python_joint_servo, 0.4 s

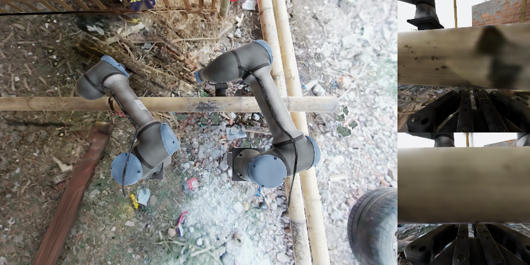R joints -67 -180 -65 -124 114 178, 317 -144 136, -99 2 14, 1 100 -4, 9. L joints -50 -190 -37 -138 122 178, 343 546 117, -99 -13 8, -14 99 -4, 9. Camera 88 -20 1159, 9 2 -100, 1 -100 -2
right.servo_j([-1.166, -3.148, -1.129, -2.166, 1.982, 3.102])
right.gripper.move(0.009)
left.servo_j([-0.876, -3.314, -0.652, -2.415, 2.129, 3.110])
left.gripper.move(0.009)

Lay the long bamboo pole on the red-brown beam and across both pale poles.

right.servo_j([-1.165, -3.148, -1.127, -2.170, 1.980, 3.096])
right.gripper.move(0.008)
left.servo_j([-0.875, -3.303, -0.659, -2.428, 2.129, 3.095])
